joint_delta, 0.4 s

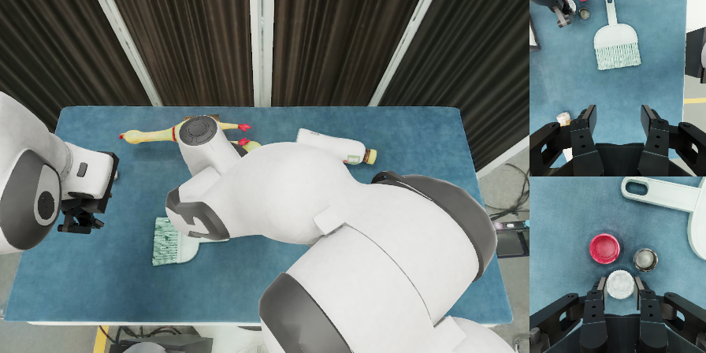R joints 39 30 2 -120 -2 149 158, 430 135 23, -1 0 -100, -34 94 0, 29. L joints 13 -42 -1 -162 -1 119 58, 304 319 255, 0 0 -100, -100 0 0, 50. Camera 128 -11 887, 39 4 -92, 9 -100 0

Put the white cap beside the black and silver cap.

R503501497501502504496476 L500500500500500500500499
